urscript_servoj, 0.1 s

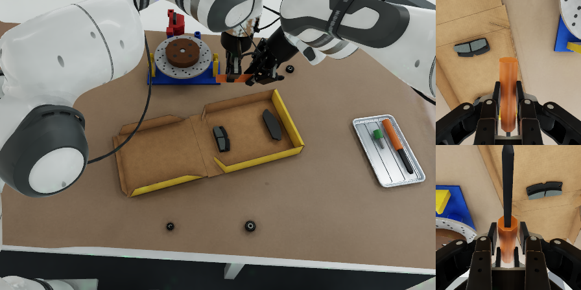R joints 5 14 16 -106 33 125 87, 575 -80 180, -5 51 -86, -100 -10 0, 31. L joints -32 34 -14 -68 11 100 -139, 571 -27 188, 0 4 -100, 100 9 0, 22. Camera -9 7 837, 49 -1 -87, 4 -100 4
servoj([0.0821, 0.2443, 0.2826, -1.8491, 0.5707, 2.1767, 1.5253]) # right
rq_move(164) # right
servoj([-0.5620, 0.5892, -0.2476, -1.1912, 0.1897, 1.7463, -2.4192]) # left
rq_move(191) # left

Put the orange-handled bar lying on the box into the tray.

servoj([0.0800, 0.2441, 0.2823, -1.8443, 0.5679, 2.1716, 1.5171]) # right
rq_move(255) # right
servoj([-0.5622, 0.5892, -0.2475, -1.1910, 0.1884, 1.7451, -2.4192]) # left
rq_move(255) # left
